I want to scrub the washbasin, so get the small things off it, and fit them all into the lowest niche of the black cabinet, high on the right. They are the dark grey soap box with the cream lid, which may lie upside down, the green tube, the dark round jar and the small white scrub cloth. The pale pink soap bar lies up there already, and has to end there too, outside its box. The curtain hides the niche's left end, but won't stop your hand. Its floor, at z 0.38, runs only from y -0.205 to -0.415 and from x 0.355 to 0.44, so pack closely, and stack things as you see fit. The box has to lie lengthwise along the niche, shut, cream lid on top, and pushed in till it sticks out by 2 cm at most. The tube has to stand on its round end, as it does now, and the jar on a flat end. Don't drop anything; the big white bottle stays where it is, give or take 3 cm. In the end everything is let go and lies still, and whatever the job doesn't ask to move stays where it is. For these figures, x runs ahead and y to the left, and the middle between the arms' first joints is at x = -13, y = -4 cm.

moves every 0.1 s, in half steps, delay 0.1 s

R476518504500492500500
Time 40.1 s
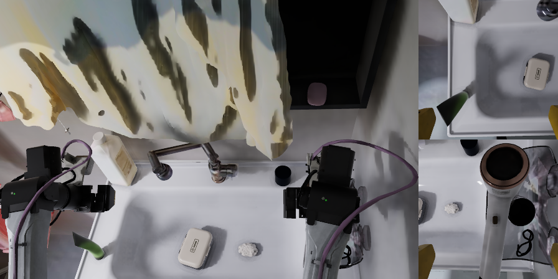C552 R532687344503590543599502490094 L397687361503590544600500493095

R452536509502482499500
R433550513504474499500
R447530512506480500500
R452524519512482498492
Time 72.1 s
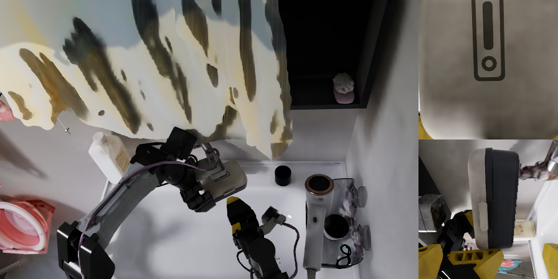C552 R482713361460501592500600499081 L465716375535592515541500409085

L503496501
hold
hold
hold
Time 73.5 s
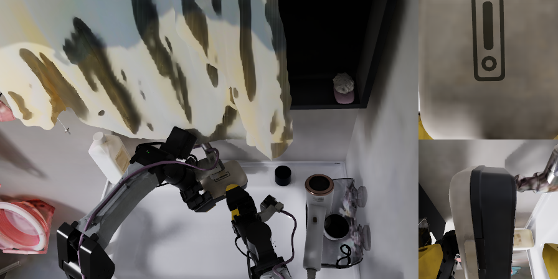C552 R482715371462504592501600496081 L466715375535592515541499409085

R488494508
R488496513
R488496515
R488496513
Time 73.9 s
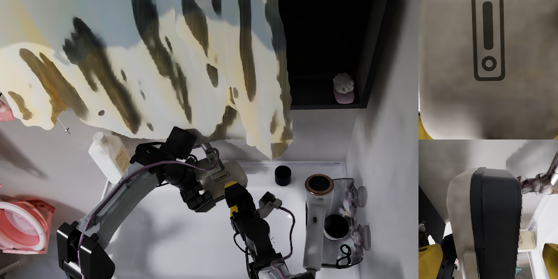C552 R481715373462503592501600497081 L466715375535592515541499409085

R490494508502496499460
R492496501500496500460
R493496498500496500460
R492502496500496500460
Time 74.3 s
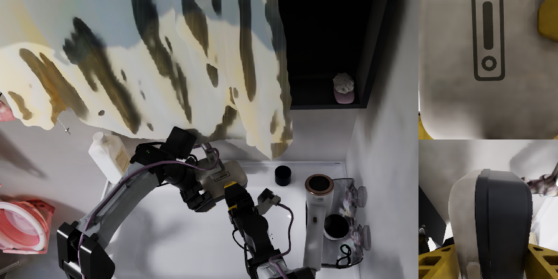C552 R480714375462503592501600498048 L465715375535592515541499409085

R492502496500496500460
R492502496500496500460
R492502496
R494502496
R494500496
R494502496
R494502496
R495502498
R495502498
R495500498
R495500498
R495502498
R495500498
R495500498
R495500498
R495500498 L500498500502500499514
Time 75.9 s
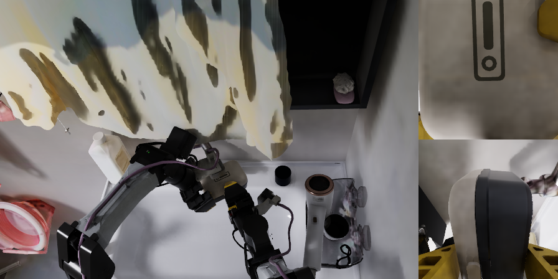C552 R480714375462503592501600498048 L465715375535592515541499409085

R495500498 L500500500502500499510
R497500497 L500498500502500499508
R507500502 L496502495
R510500503500506500490 L496502495
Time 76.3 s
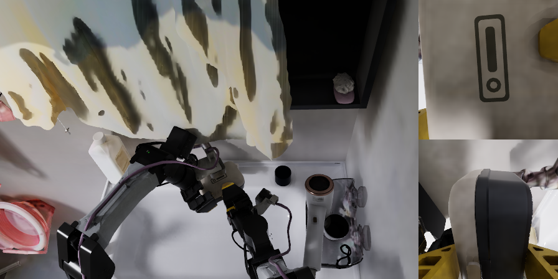C552 R478714374458503591501600497048 L466715375536592516541500409094

R510500503500506500490 L496502495
R510500503500506500490 L488482491
R510500503500506500490 L479462488
R510500503500506500490 L464438483499496503500
R508500504 L450416478498492501500
R507500502 L440414475500490500500
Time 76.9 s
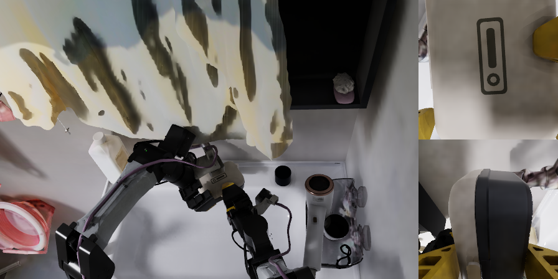C552 R478714374458502591501600498048 L465711375536592516542499409094

R529480503 L425426467499480503500
R548460504499504498490 L416444462497470503500
R556446503 L420464460492468503500
R560430502502508499490 L419478463491464503500
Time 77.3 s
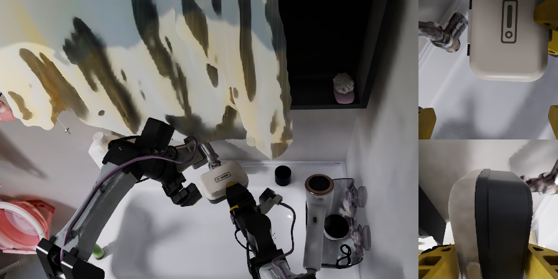C552 R483712374461504592501600497048 L456699374537590524551502414094

R551428499502506499490 L420486465491464503500
R554428496500510500490 L420488465491462505500
R559428494500514500490 L420488465491462503500
R561430491500516500490 L420486467492462503500
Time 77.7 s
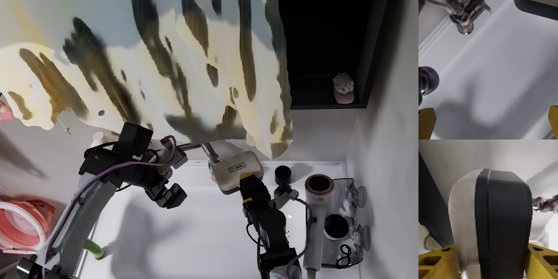C552 R493701373468501595500600499048 L445695371533590530566501424094

R562430489498518501490 L420488467492462503500
R546448492498514501490 L441496472491472505500
R547444494498514501490 L441498472491472503500
R552440496498516501490 L435500472491470503500
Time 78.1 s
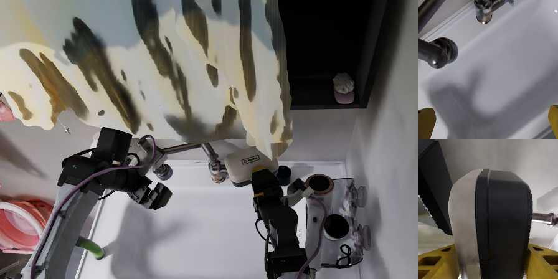C552 R501692372476500597500600500048 L435691369528589536577501437094

R564424494500522500490 L422498471491464503500
R549430493503518501490 L439498471493472505500
R547426496504518501490 L441498470492474503500
R551430499501518502490 L436502470492472503500
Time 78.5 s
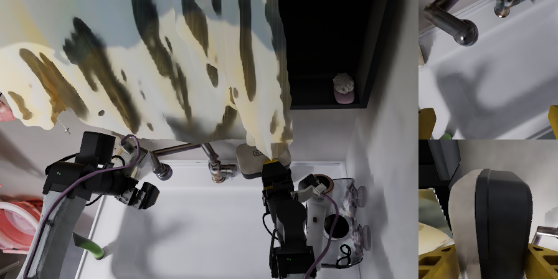C552 R508683371484500599500600500048 L426690368523589540586500449094

R562420501501522502490 L423502470491466503500
R548428498503518501490 L441502472491474503500
R544428499503518501490 L443500471492474503500
R545428501501518502490 L437502472492472503500
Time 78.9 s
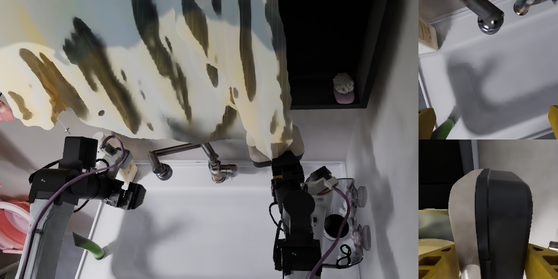C552 R515674372493499600500600501048 L417688366517589543593500462094

R553418505503520501490 L428502470492468503500
R546428505503518501490 L443502471492474503500
R538442506501516502490 L452504472492478501500
R532456506498514501490 L459508474490482501500
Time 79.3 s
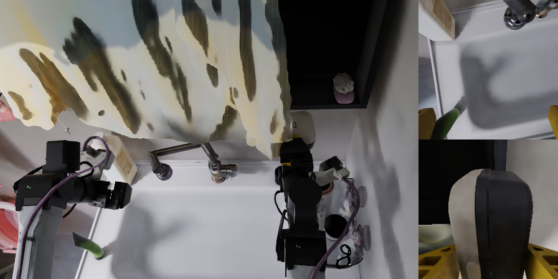C552 R521663373501497600501600503048 L407687365511588546597500476094

R532456506498512501490 L459508474490482501500
R531456504501512502490 L466508476490484501500
R528458501503510501490 L472506476492486501500
R523464500503510501490 L477506476492488501500
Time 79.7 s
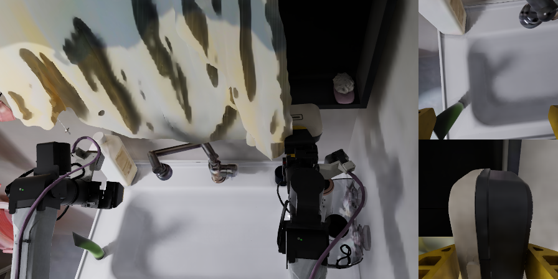C552 R524658374505499600500600501048 L402686364508588546599500484094

R522466501503508501490 L479506476492490501500
R519466500503508501490 L479506478492492501500
R519464500503508501490 L479506478492492501500
R519462500503508501490 L481506477492492501500
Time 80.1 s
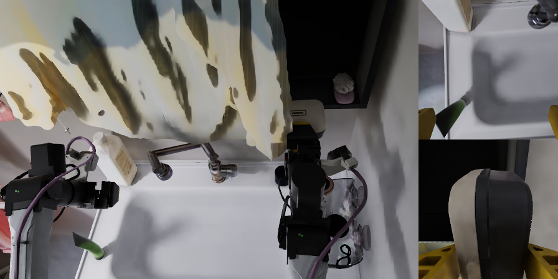C552 R525656375508499600500600501048 L399686364506588547599499489094

R518466498504506501490 L486506478492494501500
R516474497504504501490 L491506480492496503500
R513480495 L495506480492498503500
R511480496 L495506480492498501500
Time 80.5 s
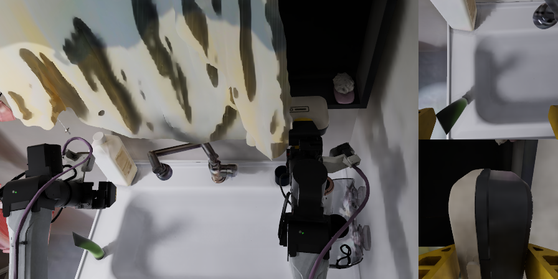C552 R526654375510499600500600501048 L397686364505588547600499491094

R509480497 L495506480494498500500
R508480497 L497506480494498500500
R505482496 L497504484494498502500
R501486497 L498506488
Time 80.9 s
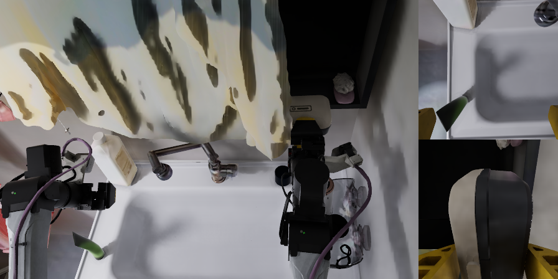C552 R528653375511498599501600502048 L397686362504589546600500492094

R501492497 L498506494
L499504498
hold
hold
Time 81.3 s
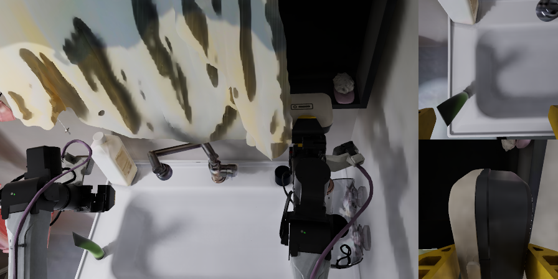C552 R528651375511497599500600503048 L397687361503590544600500492094

hold
R502506529500502500490
R502510559
R503512569
R503510575
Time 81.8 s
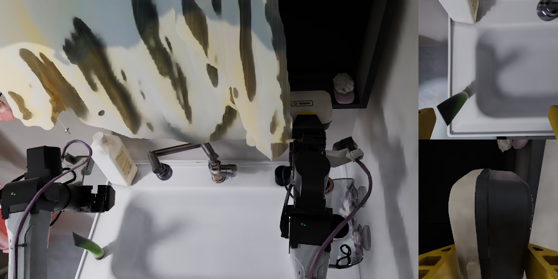C552 R529654380512500599500600500048 L397687361503590544600500493094

R501498574506504498490
R500482572512502498490
R500486572510502499490
R499494545509502497490
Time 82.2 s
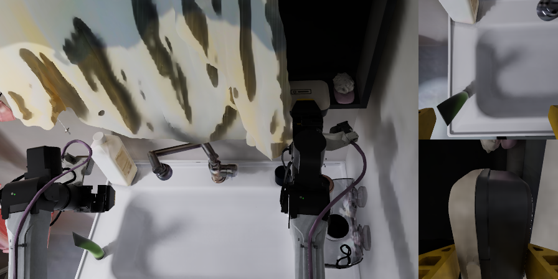C552 R530657392512502599499600498048 L397687361503590544600500493094

R495502521508502497490
R493506505508502497490
R492512501506500498490
R492516501504500499518
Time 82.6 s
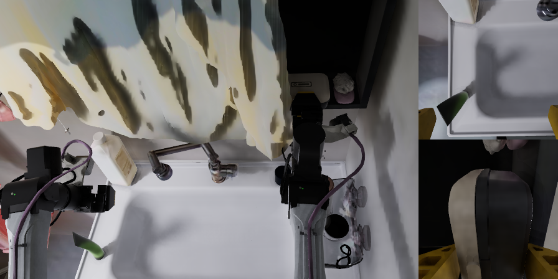C552 R531657396513499599499600501048 L397687361503590544600500493094

R492516501503500497518
R492508501504500499517
R492516501
R492522501
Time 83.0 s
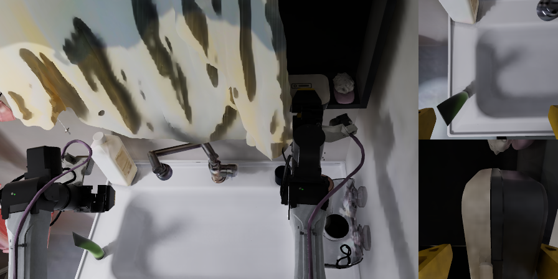C552 R531656396513496599500600504065 L397687361503590544600500493094

R492524501
R492520490496500499514
R493508479497500499514
R487498452499500498508
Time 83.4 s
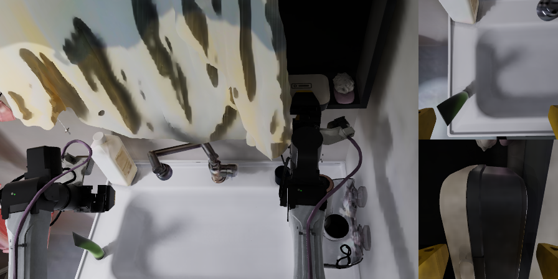C552 R530659397513498599499600502075 L397687361503590544600500493094

R479490429501498497500
R482464438
R490442459
R501458508
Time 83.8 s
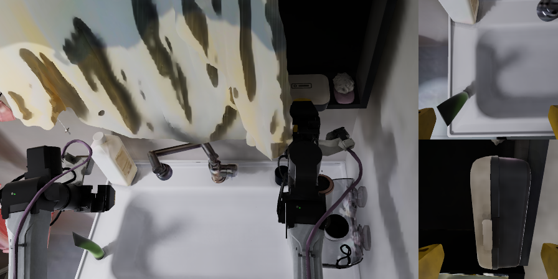C552 R528655387512495599500600505079 L397687361503590544600500493094

R504480541491500499500
R505508556489500500500
R506528557485500501500
R504520547489500500500
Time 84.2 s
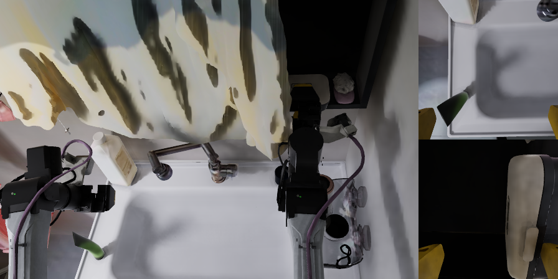C552 R528649392512494599500600506079 L397687361503590544600500493094

R504500541
R502492529
R500496519
R497500480
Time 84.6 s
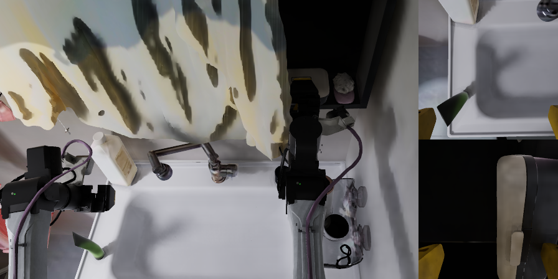C552 R529650397512496599500600504079 L397687361503590544600500493094

R493500450
R493500450
R493496439494500489500
R494500443491500482500
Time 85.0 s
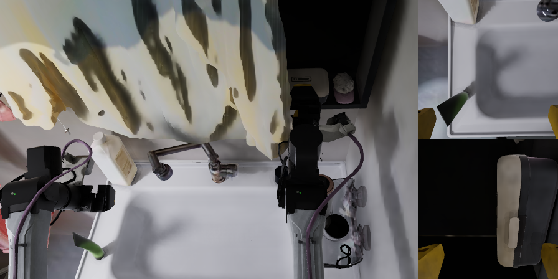C552 R528649392512495599500600505079 L397687361503590544600500493094

R497518450484500480500
R500524458479500471500
R502524465477500464500
R505528477479500469500
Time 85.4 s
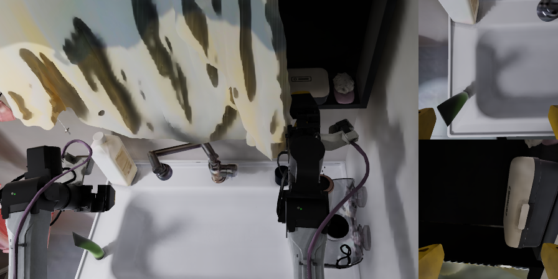C552 R527647384512495599510599503079 L397687361503590544600500493094

R505526479478500468500
R507522478480500469500
R508518476480498467500
R508510474484498467500
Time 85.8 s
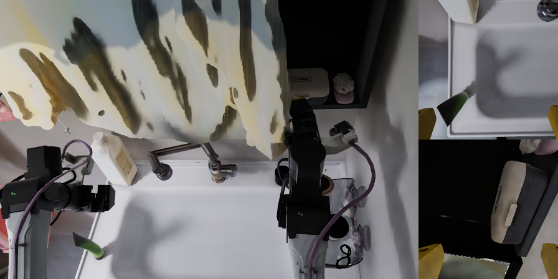C552 R528649381512501599525597496079 L397687361503590544600500493094

R506506475484498467500
R504502475485496469500
R503500478486496473500
R504496482491496480500
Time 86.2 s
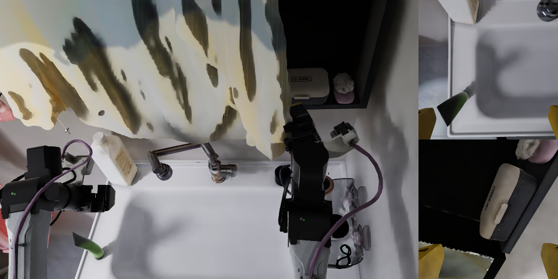C552 R528651378512506599538592490079 L397687361503590544600500493094

R502494487493498487500
R500492489497498492500
R501492491
R501490491
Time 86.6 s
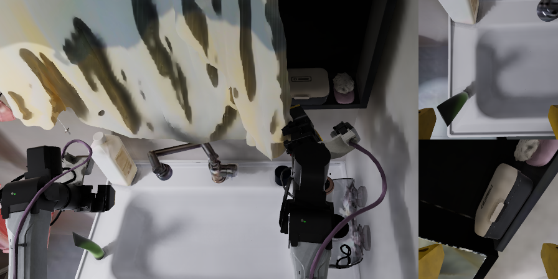C552 R528651377512508599543589488079 L397687361503590544600500493094

R501490491
R502492493
R501496497
hold
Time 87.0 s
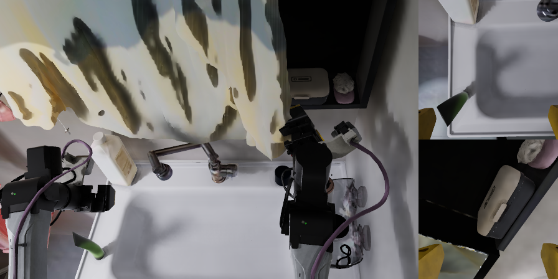C552 R529650376512507599545589488079 L397687361503590544600500493094

hold
R499504503
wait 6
R490530501495504493500
R480558503495508485500
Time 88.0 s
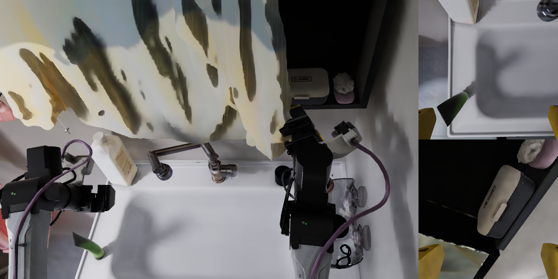C552 R529650376512508599545589488079 L397687361503590544600500493094

R471584502492510477500
R481562500495510480500
R489548498498514477500
R488542496503516473500
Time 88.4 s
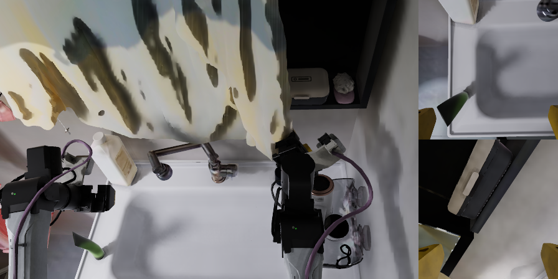C552 R523663376513514598551584481079 L397687361503590544600500493094

R477562495501516472500
R488548496501514478500
R492546496500516477500
R492546496502516476500
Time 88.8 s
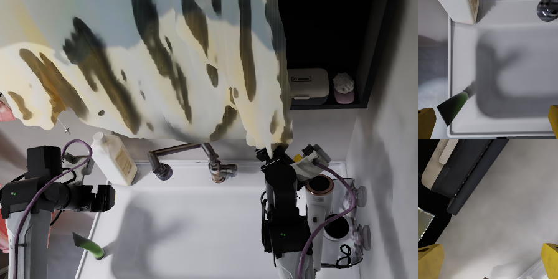C552 R519673376519516597560576476079 L397687361503590544600500493094

R480566497499516473500
R489552498499512479500
R494552502496514478500
R496558506496514476500
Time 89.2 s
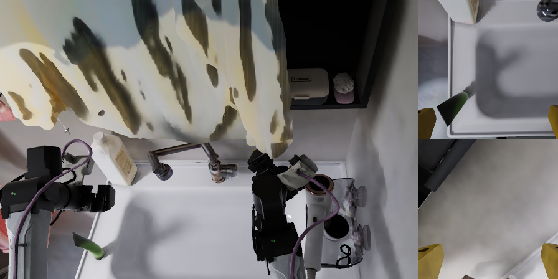C552 R515682376524516596567568472079 L397687361503590544600500493094

R486580507492514473500
R489568504493512479500
R496564506495512479500
R498558507496512476500
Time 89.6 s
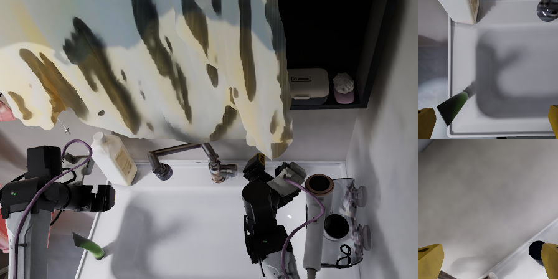C552 R513694377529518594573558465079 L397687361503590544600500493094

R493576509492510473500
R494564506493508479500
R498562507493508479500
R501560510495508479500
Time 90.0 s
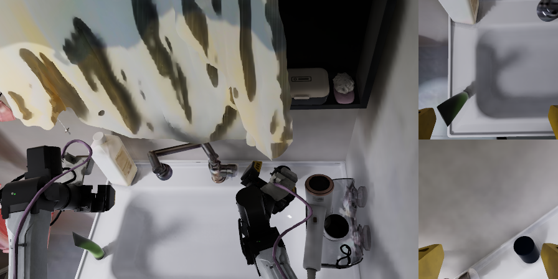C552 R512705379534520592578548460079 L397687361503590544600500493094

R499578515491508474500
R498566507493506479500
R501562508493506479500
R505556513495504479500
